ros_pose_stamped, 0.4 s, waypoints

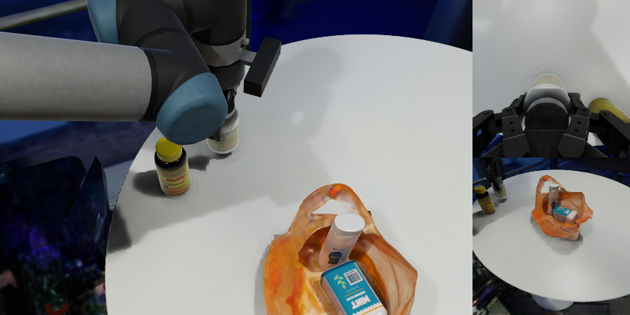R 483 173 77, -1 -1 -100, -64 -77 1, 53. Camera 326 -328 730, 19 53 -83, 94 -34 0
pose: {position: {x: 0.4826, y: 0.1726, z: 0.0766}, orientation: {x: 0.940, y: -0.342, z: -0.002, w: 0.004}}
gripper: {position: 0.0527}

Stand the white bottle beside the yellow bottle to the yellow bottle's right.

pose: {position: {x: 0.4518, y: 0.0908, z: 0.1073}, orientation: {x: 0.940, y: -0.342, z: 0.000, w: 0.005}}
gripper: {position: 0.0128}
